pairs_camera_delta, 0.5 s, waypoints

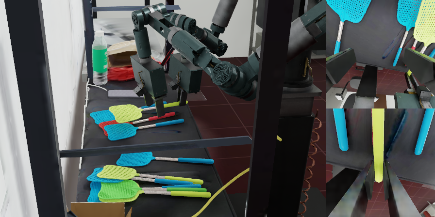R 65 -27 1481, -8 87 49, -43 -47 77, 12. L -26 -5 1281, 16 86 48, -42 -39 82, 80. Camera 658, 0 -91 -42

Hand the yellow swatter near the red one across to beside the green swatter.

R: position x=+8 y=+36 z=-146 rotation rx=-6.2 ry=+1.4 rz=-0.5 grip=-12 | L: rotation rx=-0.1 ry=+0.1 rz=+0.0
